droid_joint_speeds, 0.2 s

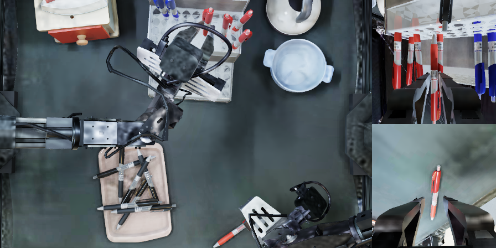R joints 32 6 27 -1 51 172, -194 -160 70, -4 8 -100, -76 -66 -2, 26. L joints 1 16 12 88 57 -114, 180 -36 224, 84 -47 -27, 48 88 -1, 9. Camera 1 1 852, 2 -1 -100, 1 -100 1

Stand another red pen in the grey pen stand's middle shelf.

[0.01, 0.15, -0.08, 0.02, -0.11, 0.00, 0.56, -0.01, -0.01, 0.00, -0.01, 0.01, 0.01, 1.00]
